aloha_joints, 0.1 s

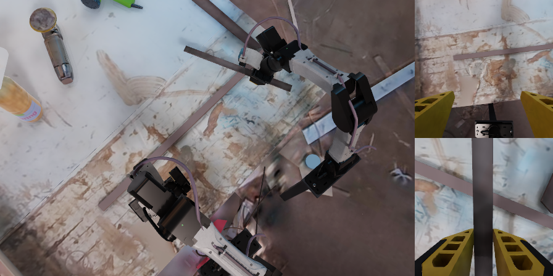R joints -5 106 77 -42 -11 -32, 415 -233 86, 33 17 -93, 48 -87 1, 23. L joints 11 76 97 -83 6 10, 274 269 318, 49 0 -87, 0 -100 0, 91. Camera 93 246 1276, 20 -17 -97, -64 -77 0
[0.198, 1.319, 1.692, -1.443, 0.104, 0.180, 0.97, -0.091, 1.857, 1.345, -0.737, -0.195, -0.562, 0.25]

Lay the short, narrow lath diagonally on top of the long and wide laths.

[0.198, 1.319, 1.692, -1.443, 0.104, 0.180, 0.98, -0.004, 1.987, 1.477, -0.730, -0.040, -0.123, 0.00]
